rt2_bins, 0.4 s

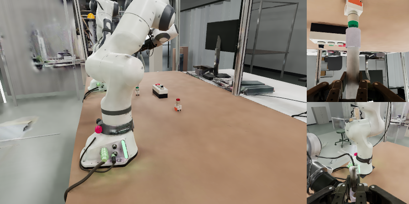R 230 227 340, -65 62 -43, 69 72 0, 15. L 224 231 185, 91 27 -30, -29 96 0, 27. Camera -50 -1213 454, 26 91 -33, 96 -28 -1

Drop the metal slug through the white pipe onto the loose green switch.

0 128 128 128 128 128 128 254 128 128 128 128 128 128 254
